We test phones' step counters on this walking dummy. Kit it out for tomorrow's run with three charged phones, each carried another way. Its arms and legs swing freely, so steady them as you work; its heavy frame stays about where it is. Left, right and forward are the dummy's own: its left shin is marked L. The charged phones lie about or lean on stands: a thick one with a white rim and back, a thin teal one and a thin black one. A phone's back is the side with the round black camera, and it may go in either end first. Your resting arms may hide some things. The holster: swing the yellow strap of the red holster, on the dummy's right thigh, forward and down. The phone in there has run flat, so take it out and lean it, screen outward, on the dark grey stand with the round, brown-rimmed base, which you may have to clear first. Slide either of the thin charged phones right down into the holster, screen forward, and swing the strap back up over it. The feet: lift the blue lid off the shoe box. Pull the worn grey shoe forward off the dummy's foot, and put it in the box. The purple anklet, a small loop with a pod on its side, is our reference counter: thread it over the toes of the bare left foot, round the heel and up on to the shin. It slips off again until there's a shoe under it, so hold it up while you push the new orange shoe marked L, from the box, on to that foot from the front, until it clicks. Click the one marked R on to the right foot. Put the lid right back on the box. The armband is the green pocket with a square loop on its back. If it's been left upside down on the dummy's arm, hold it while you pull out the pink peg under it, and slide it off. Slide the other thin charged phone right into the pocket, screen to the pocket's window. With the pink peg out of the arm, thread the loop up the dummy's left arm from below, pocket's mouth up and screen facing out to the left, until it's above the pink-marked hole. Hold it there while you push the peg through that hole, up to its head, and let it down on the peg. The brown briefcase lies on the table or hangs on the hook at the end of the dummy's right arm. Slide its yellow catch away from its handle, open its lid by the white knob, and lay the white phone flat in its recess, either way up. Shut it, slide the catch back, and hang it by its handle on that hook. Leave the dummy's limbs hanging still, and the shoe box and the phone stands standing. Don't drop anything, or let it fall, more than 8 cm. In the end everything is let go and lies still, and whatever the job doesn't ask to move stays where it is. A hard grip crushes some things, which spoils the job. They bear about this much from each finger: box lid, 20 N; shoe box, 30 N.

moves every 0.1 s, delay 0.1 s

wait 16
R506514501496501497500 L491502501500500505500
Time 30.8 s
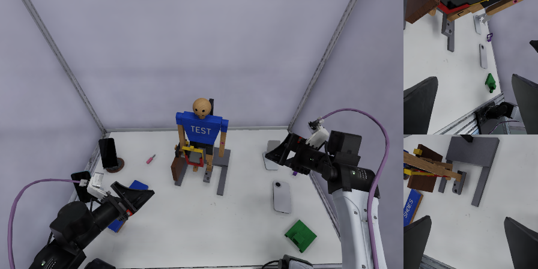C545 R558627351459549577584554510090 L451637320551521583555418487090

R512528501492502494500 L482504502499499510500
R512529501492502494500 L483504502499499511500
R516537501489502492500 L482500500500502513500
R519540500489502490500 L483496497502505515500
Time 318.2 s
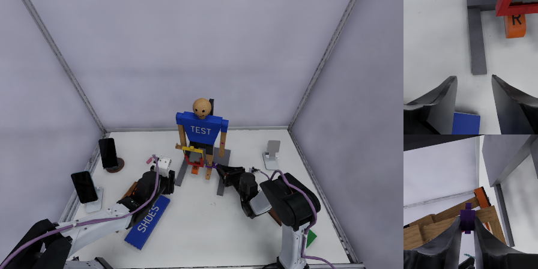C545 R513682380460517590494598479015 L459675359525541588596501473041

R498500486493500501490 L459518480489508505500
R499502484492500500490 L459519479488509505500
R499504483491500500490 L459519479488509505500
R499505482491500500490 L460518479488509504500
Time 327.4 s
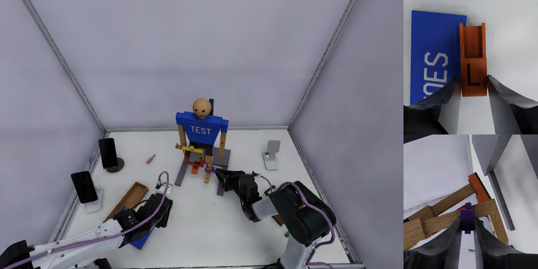C545 R511681373460527588492594467015 L457692326513575565596507473031

L546489510509488489490
L548492509508489490490
L540498511508491489490
L529500515508492488490
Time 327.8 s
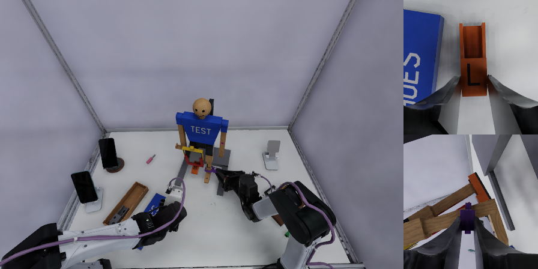C545 R511681373460527588492594467015 L466696324509574567597508478031

L521499517508493489490
L517502514507495491490
L513504511505497493490
L510503509504498494490
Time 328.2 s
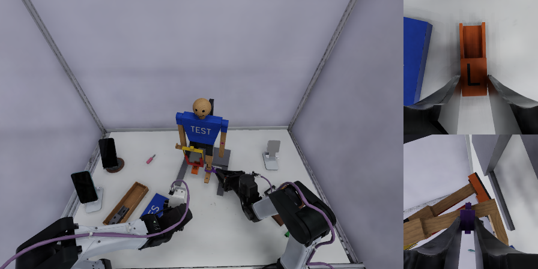C545 R511681373460527588492594467015 L470697326509570571599504483031

L509502506503499495490
L509501504502499496490
L508502504501499497490
L507502504501499497490
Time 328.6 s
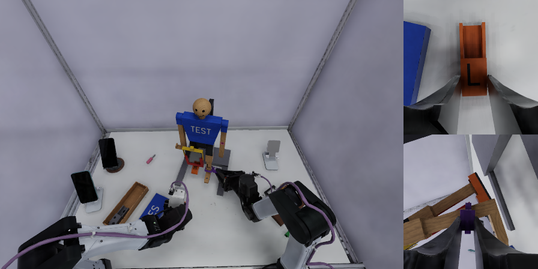C545 R511681373460527588492594467015 L471698327510568572599502484031

L507502504501499497490
L506502503500499497514
L505502501500500498514
L505502501499500498513
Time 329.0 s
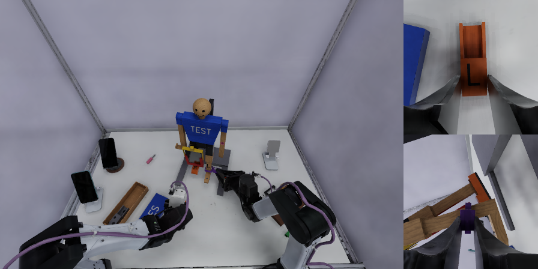C545 R511681373460527588492594467015 L471698328510568573599502485036

L506498501
L507494503501500496500
L507494502501501496500
L506494502501501497500
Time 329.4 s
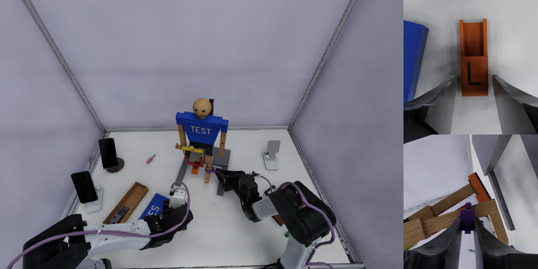C545 R511681373460527588492594467015 L471700328509569572599502485043

L505496500505500497500
L503498499509500497500
L500500498514499497500
L496501497518499498500
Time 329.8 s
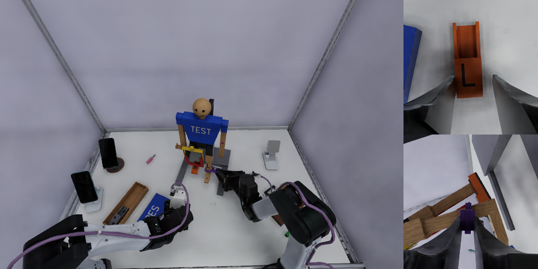C545 R511681373460527588492594467015 L473700327513566574599499484043

L496499500521497497500
L497496503523496496500
L497495505522496496500
L496496505520496497500
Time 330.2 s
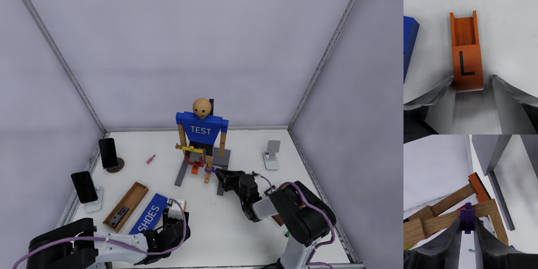C545 R511681373460527588492594467015 L473702324516553584598498483043

L495496505514497499500
L495497504509497501500
L494498504505498502500
L494498503504498503500
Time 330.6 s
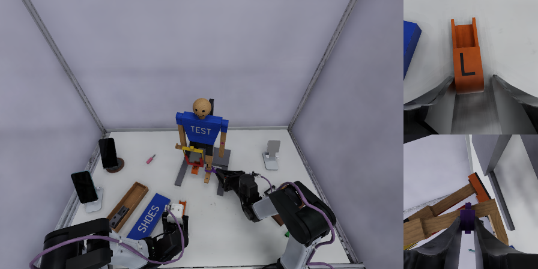C545 R511681373460527588492594467015 L474701325517542589599496483043

L492500502503498504500
L491501502503498505500
L492502501502498504460
L494501500502499503460
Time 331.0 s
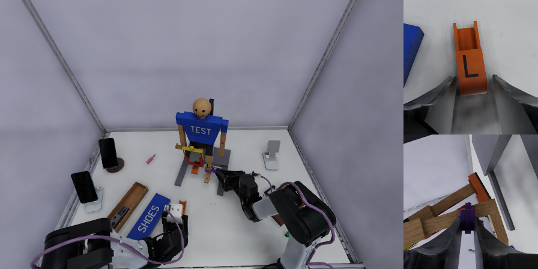C545 R511681373460527588492594467015 L473701326515540590599497484037

L497500500501500502470
L499500500500500501470
L500500500500500501470
hold
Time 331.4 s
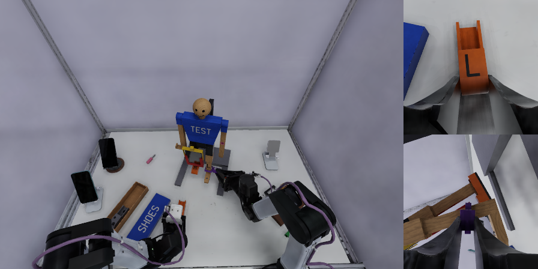C545 R511681373460527588492594467015 L472701326514539591599500485031

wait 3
L501487500
L502473501
L516467503497502500490
L533465507496503499490
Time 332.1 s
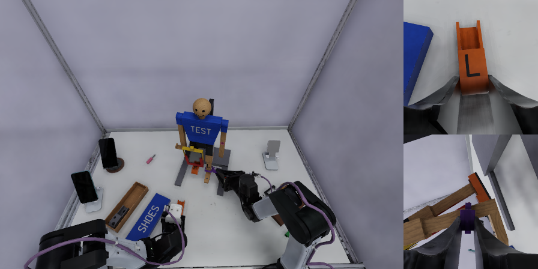C545 R511681373460527588492594467015 L471698326513539591599501485031

L539475508494504500490
L539486505492505503490
L534494503491506504490
L533497502491506503490
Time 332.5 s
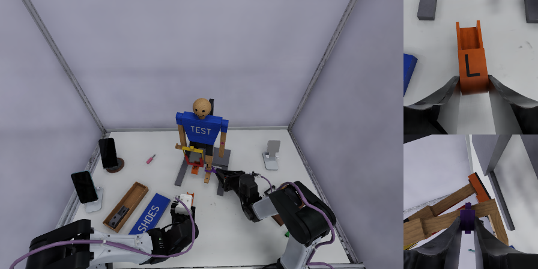C545 R511681373460527588492594467015 L483688329516540590599500483031

L527497501492505501490
L523497503493505500490
L519498505494504499490
L518497508495503498490
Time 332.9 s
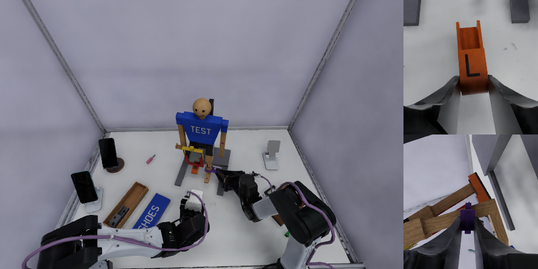C545 R511681373460527588492594467015 L490687330517545587598503479031

L514497508496502498490
L512497509496502497490
L510497510497502497490
L510497511497502497490
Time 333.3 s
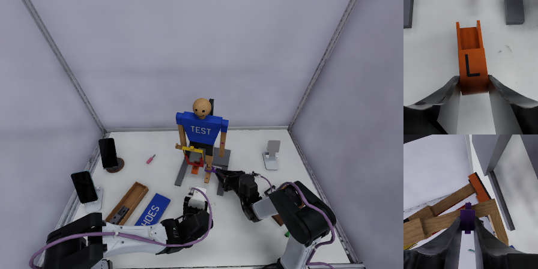C545 R511681373460527588492594467015 L492687332518548586598502479031

L510497512498502497490
L512495513499502497490
L512494511499502496490
L512493509499502495490
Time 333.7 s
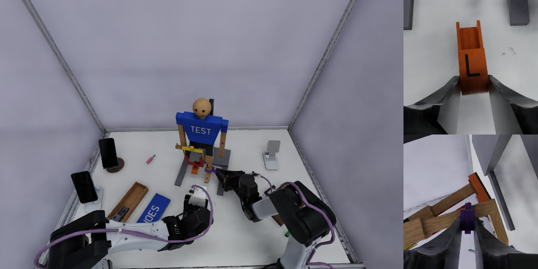C545 R511681373460527588492594467015 L492689334516549585598504479032

L512491507499502494490
L512491506500502494490
L512490506500502494490
L511491506500502494490
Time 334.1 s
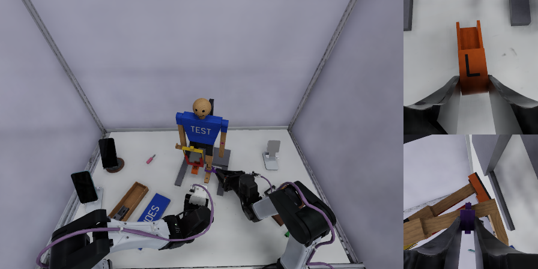C545 R511681373460527588492594467015 L492689334517550585598504478032

L511491505500501494490
L508493503500501496490
L505496501
hold
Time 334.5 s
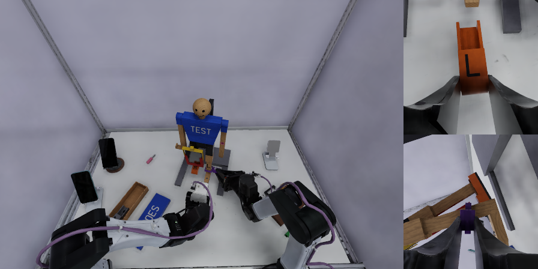C545 R511681373460527588492594467015 L494687336520549585597500477032

hold
hold
hold
L499502504501502499490
L500503506501504498490
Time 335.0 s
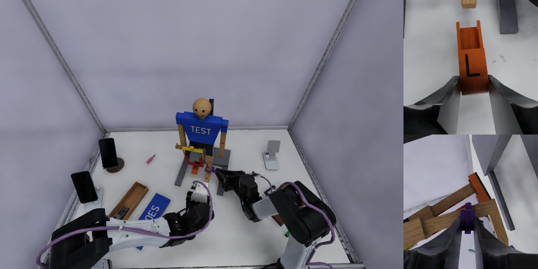C545 R511681373460527588492594467015 L495686336521549585597499477032

L500504508501506498490
L499507506500505500490
L498510504500505501490
L499510503500504502490
